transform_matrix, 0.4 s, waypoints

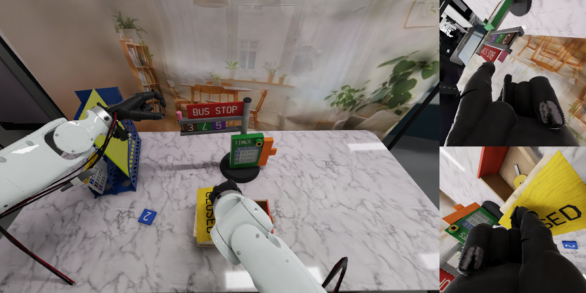R 359 -36 144, -1 13 -99, -100 -6 0, 9, tips 25 -127 192, 22 -149 190, -3 -121 122, 12 -123 89, 27 -118 103. L 587 168 338, 10 -96 -25, 100 9 2, 35, tips -17 113 219, -22 157 201, -22 118 121, -8 119 114, 8 117 107. Camera 90 -12 704, 68 0 -73, 0 -100 0
right matrix: 0.059 -0.998 -0.009 0.359 -0.990 -0.059 0.128 -0.036 -0.128 0.002 -0.992 0.144; gripper: 0.009; thumb: 0.025 -0.127 0.192; index: 0.022 -0.149 0.190; middle: -0.003 -0.121 0.122; ring: 0.012 -0.123 0.089; little: 0.027 -0.118 0.103
left matrix: -0.007 0.995 0.096 0.587 0.252 0.095 -0.963 0.168 -0.968 0.018 -0.252 0.338; gripper: 0.035; thumb: -0.017 0.113 0.219; index: -0.022 0.157 0.201; middle: -0.022 0.118 0.121; ring: -0.008 0.119 0.114; little: 0.008 0.117 0.107

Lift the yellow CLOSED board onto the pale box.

right matrix: 0.057 -0.998 -0.009 0.358 -0.990 -0.058 0.127 -0.037 -0.127 0.002 -0.992 0.143; gripper: 0.024; thumb: 0.021 -0.123 0.195; index: 0.021 -0.153 0.193
left matrix: -0.007 0.995 0.097 0.589 0.252 0.095 -0.963 0.160 -0.968 0.018 -0.251 0.335; index: -0.022 0.157 0.202
